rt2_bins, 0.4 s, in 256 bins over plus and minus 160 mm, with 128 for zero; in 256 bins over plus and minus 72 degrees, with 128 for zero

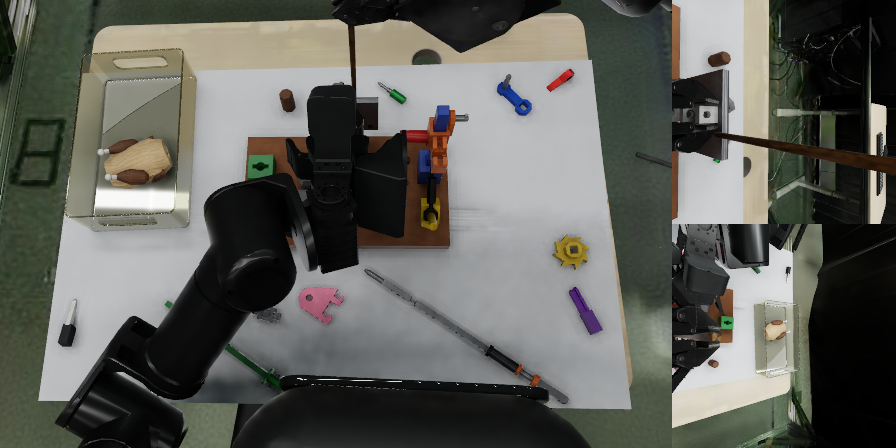R 492 27 349, 0 71 -70, 100 0 0, 6. L 491 45 118, 86 -1 -51, -1 -100 0, 17. Camera 137 8 821, 29 6 -96, 1 -100 -6

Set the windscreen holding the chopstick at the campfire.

0 128 140 112 128 128 128 255 127 129 117 128 129 128 255
